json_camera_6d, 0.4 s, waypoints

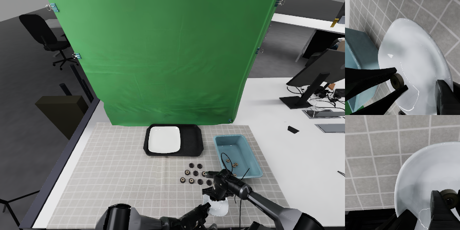R 216 423 725, 2 76 65, 100 3 -7, 21. L 170 471 710, 64 17 75, -54 79 28, 3. Camera 923, -2 -69 -72
{"right": {"position": [0.216, 0.423, 0.725], "rotation": [0.071, -0.651, 0.755, 0.997, 0.032, -0.066], "gripper": 0.021}, "left": {"position": [0.170, 0.471, 0.710], "rotation": [0.545, 0.583, -0.603, -0.537, 0.795, 0.282], "gripper": 0.003}}

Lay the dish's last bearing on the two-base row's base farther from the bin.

{"right": {"position": [0.185, 0.362, 0.761], "rotation": [0.079, -0.683, 0.726, 0.997, 0.050, -0.061], "gripper": 0.007}, "left": {"position": [0.170, 0.471, 0.710], "rotation": [0.545, 0.583, -0.603, -0.537, 0.795, 0.282], "gripper": 0.000}}
